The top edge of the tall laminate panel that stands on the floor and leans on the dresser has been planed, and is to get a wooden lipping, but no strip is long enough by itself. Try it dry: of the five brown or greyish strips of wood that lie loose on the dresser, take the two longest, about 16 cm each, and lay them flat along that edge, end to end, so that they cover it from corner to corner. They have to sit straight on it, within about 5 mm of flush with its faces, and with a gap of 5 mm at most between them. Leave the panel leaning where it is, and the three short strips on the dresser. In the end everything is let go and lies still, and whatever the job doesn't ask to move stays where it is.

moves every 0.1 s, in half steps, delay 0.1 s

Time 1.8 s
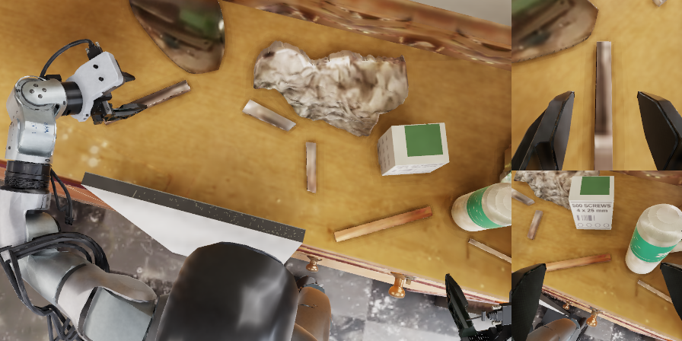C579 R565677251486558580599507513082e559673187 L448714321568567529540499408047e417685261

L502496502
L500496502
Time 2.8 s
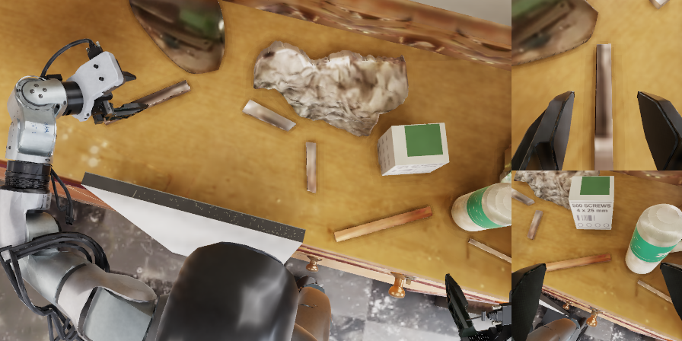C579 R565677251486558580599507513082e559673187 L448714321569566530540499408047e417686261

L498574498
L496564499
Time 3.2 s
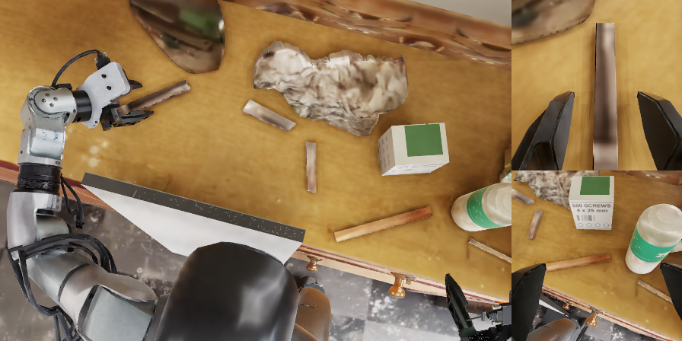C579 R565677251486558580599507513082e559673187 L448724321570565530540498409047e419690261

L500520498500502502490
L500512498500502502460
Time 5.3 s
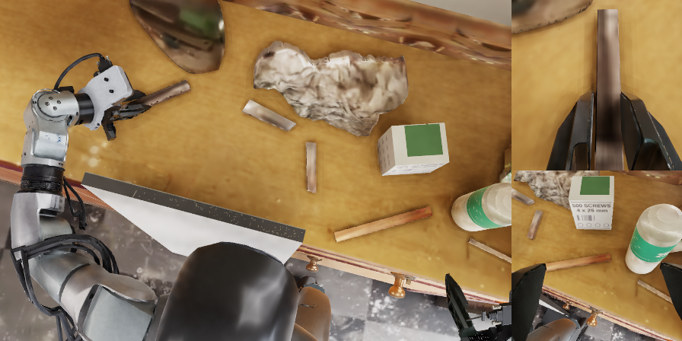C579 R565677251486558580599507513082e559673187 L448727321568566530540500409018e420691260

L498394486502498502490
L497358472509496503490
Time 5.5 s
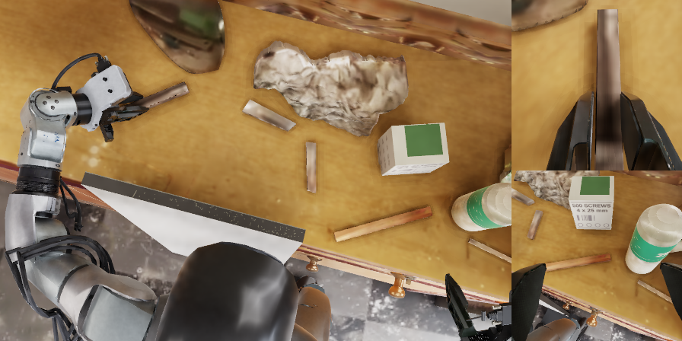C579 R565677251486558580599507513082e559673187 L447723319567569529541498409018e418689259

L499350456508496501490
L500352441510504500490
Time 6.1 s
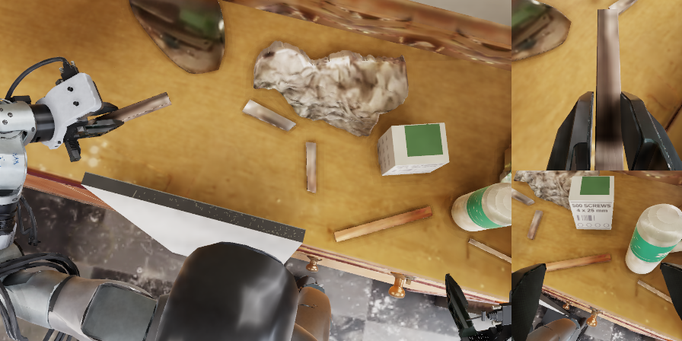C579 R565677251486558580599507513082e559673187 L445693304567570527537500407018e410675250

L496438464508520499490e493470485
L497450470506520499490e493468485
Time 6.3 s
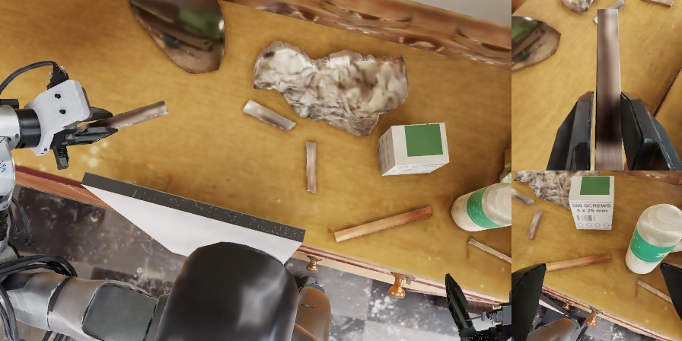C579 R565677251486558580599507513082e559673187 L444687300569568523532500405018e409674249

L503450469505524495490
L508450472507524493490
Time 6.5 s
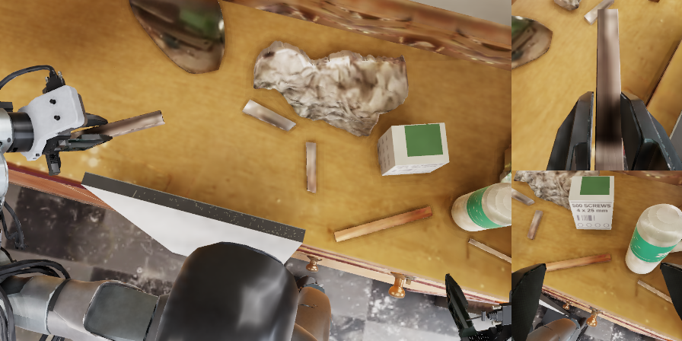C579 R565677251486558580599507513082e559673187 L444685297570569519527499404018e409671247

L510454474507526493490
L513454480511526490490
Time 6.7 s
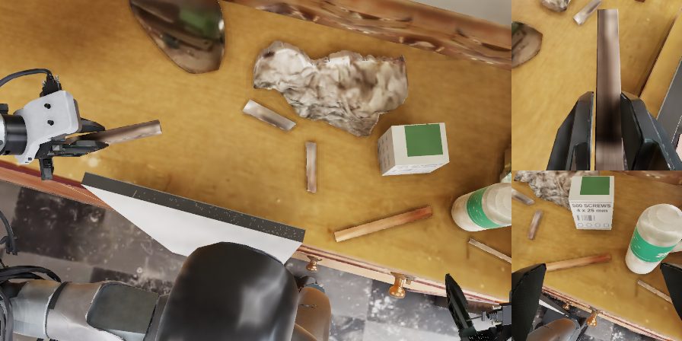C579 R565677251486558580599507513082e559673187 L443683294571570513521497402018e408667245

L513454484511524490490
L516456487512522490490
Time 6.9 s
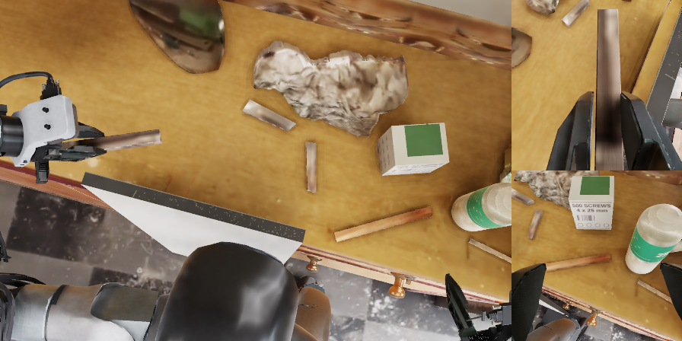C579 R565677251486558580599507513082e559673187 L443682291572569508515495401018e408663244

L518458489512522490490
L518462489512522490490
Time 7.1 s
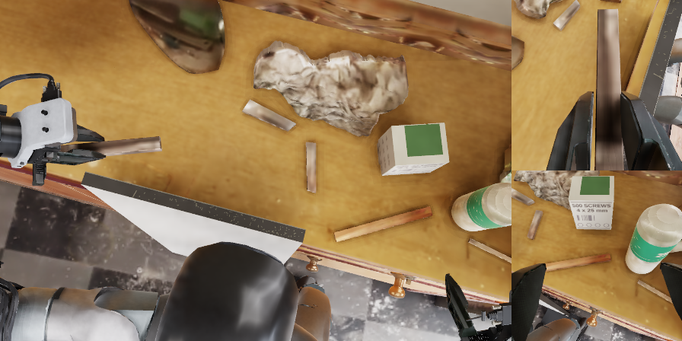C579 R565677251486558580599507513082e559673187 L444680290573569504510495401018e409659243

L518466489511522490490
L521466490511524490490
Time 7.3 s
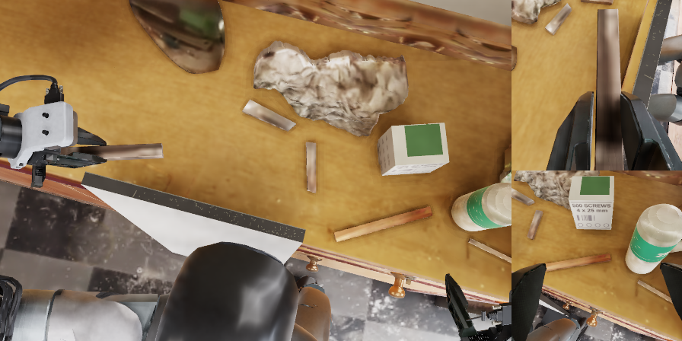C579 R565677251486558580599507513082e559673187 L445680288573568498504493400018e409655242

L519468493511522490490
L522468496513522492490
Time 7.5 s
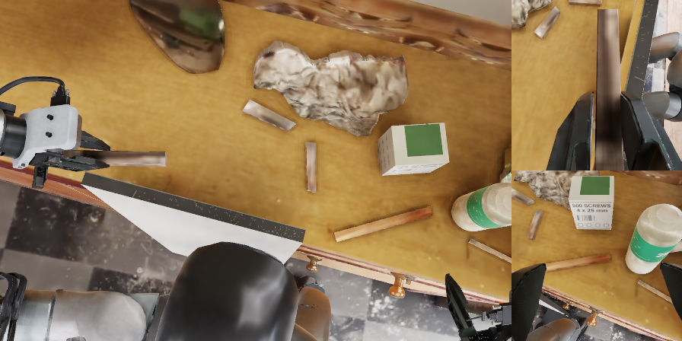C579 R565677251486558580599507513082e559673187 L446680286573567492498491400018e411651243

L522468498515522491490
L524478496511522492490
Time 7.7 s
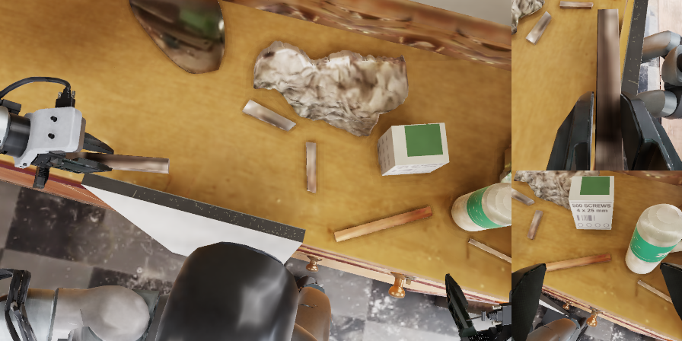C579 R565677251486558580599507513082e559673187 L447679285573567488492490401018e412647243

L528484495511522492490
L534502498511522494490
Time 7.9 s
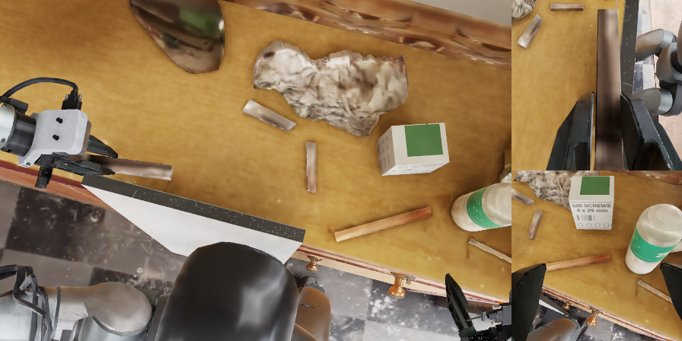C579 R565677251486558580599507513082e559673187 L449679284573566483486490401018e414645245

L532526497506520497490
L520532501504512501490
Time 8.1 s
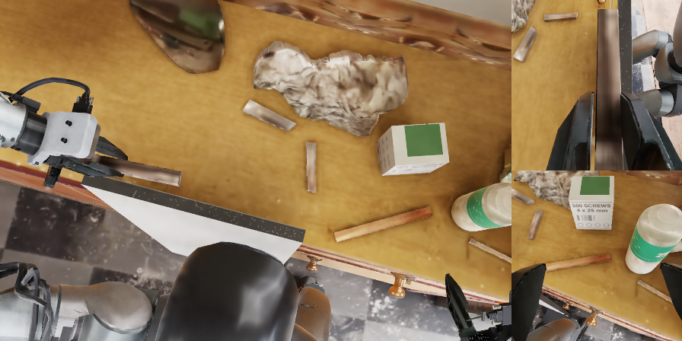C579 R565677251486558580599507513082e559673187 L452680283573565479479492403018e414645246

L509524503504504501490
L501510506
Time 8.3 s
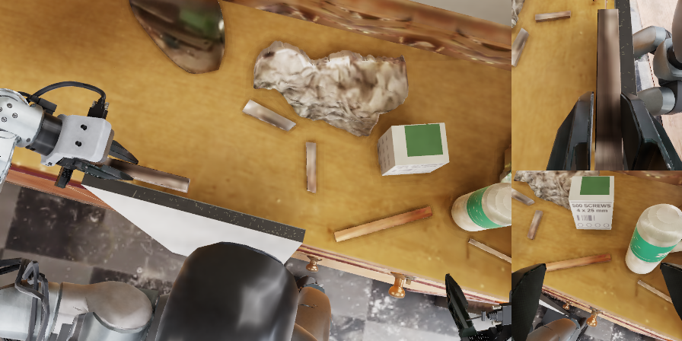C579 R565677251486558580599507513082e559673187 L454683283572565476475492404018e414647247

L499502506
L499496506
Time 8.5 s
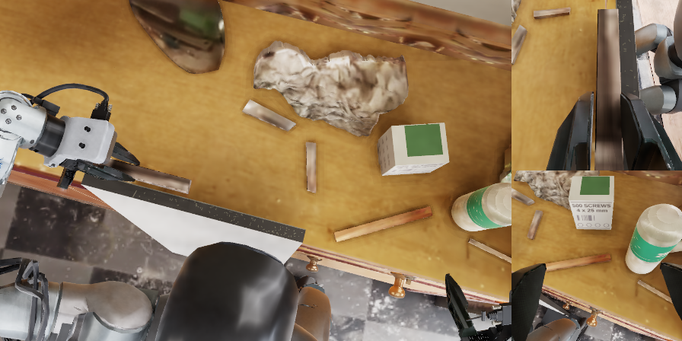C579 R565677251486558580599507513082e559673187 L454685283571566476475492404018e413647247

L499496506
L499496506
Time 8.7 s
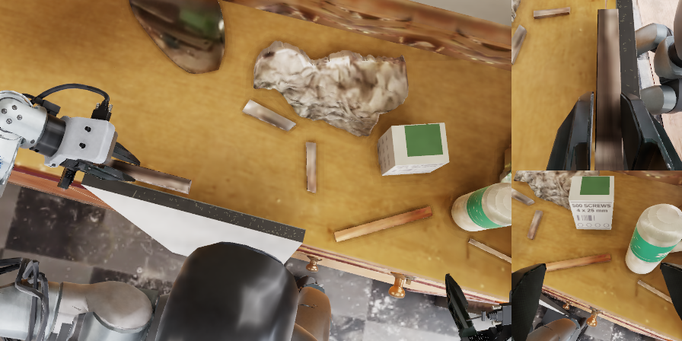C579 R565677251486558580599507513082e559673187 L454685283571566476475492404018e413647248

L499494506
L499494504
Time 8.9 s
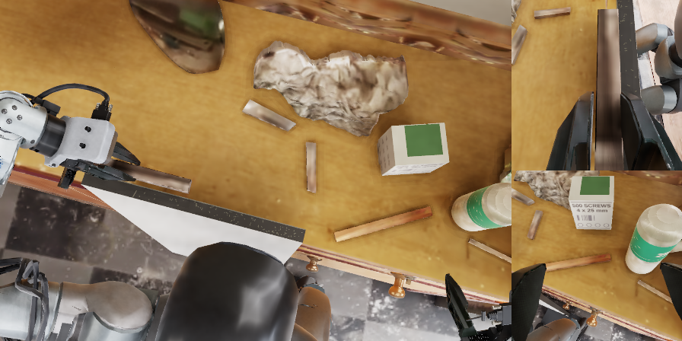C579 R565677251486558580599507513082e559673187 L454685283572566476475492404018e413647248

L499496504
L498496502
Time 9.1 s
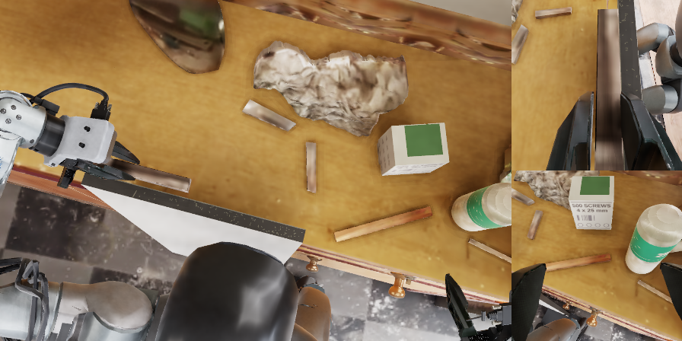C579 R565677251486558580599507513082e559673187 L454685283572566476475493403018e413647248

L500496502
hold
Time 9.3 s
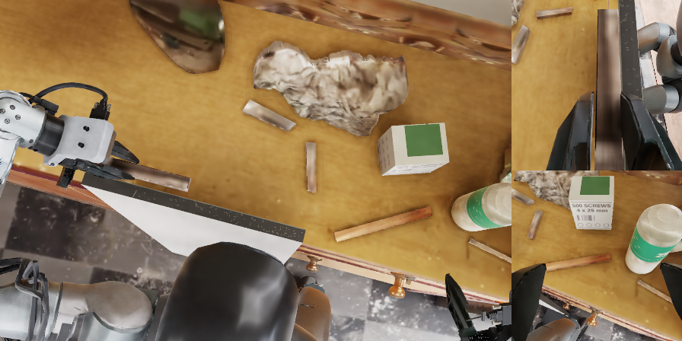C579 R565677251486558580599507513082e559673187 L454684283572566477475493403018e413647247

hold
hold
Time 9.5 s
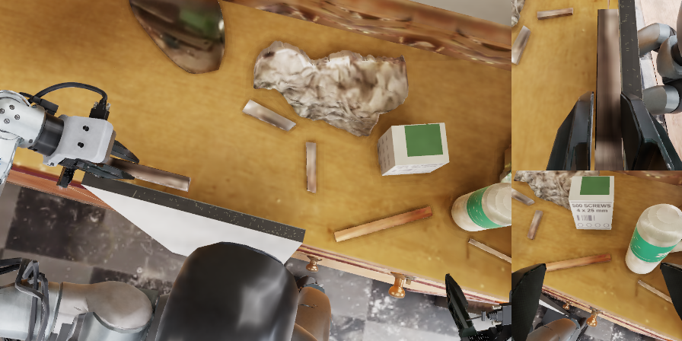C579 R565677251486558580599507513082e559673187 L454684283572566477475493403018e413647247

L500500488
L498502476
L500508465
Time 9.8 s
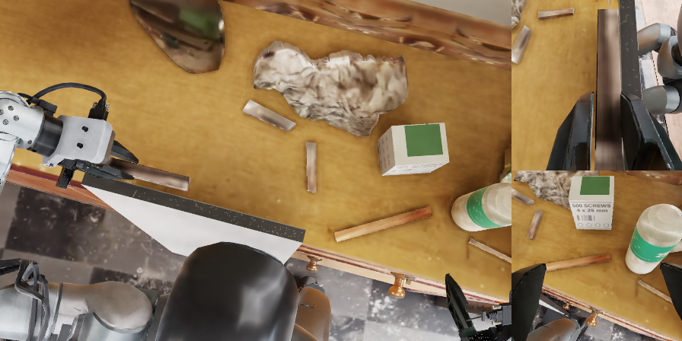C579 R565677251486558580599507513082e559673187 L453684283572566478476494403018e414646246

L502516465
L504518473
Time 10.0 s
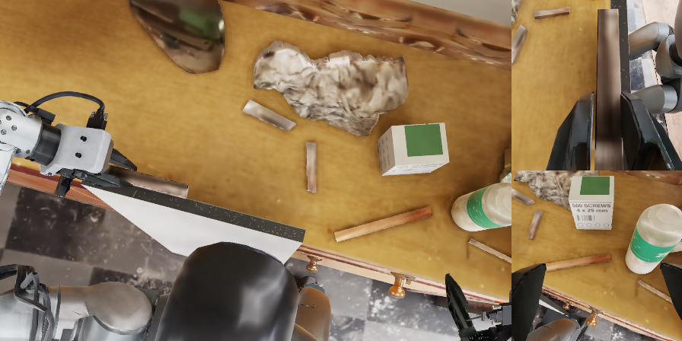C579 R565677251486558580599507513082e559673187 L453684280572566478476494403018e414644244

L503518483
L501516492
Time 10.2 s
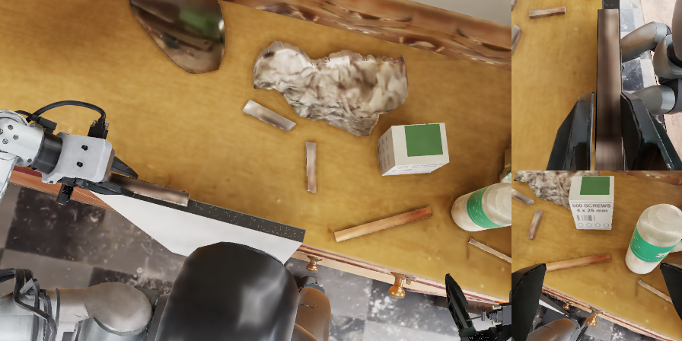C579 R565677251486558580599507513082e559673187 L453686278572566478476494403018e414644243

L499514494
L499512496
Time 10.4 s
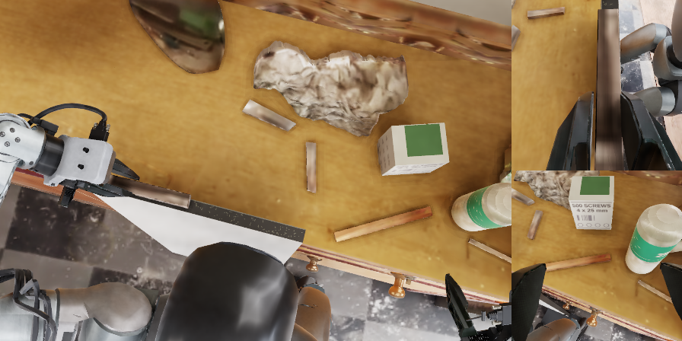C579 R565677251486558580599507513082e559673187 L454686278572565478476494403018e414644243

L499512496
L499510496
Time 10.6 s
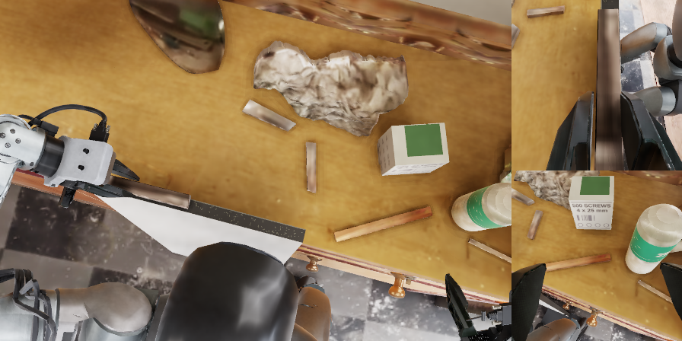C579 R565677251486558580599507513082e559673187 L454687277572565478476494403018e414644243

L499508496e505494505
L499506496e505494503
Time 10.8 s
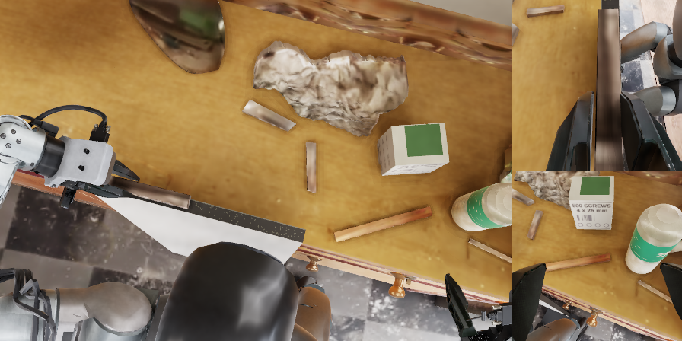C579 R565677251486558580599507513082e559673187 L453688277572566478476494403018e414644243

hold
L504498499
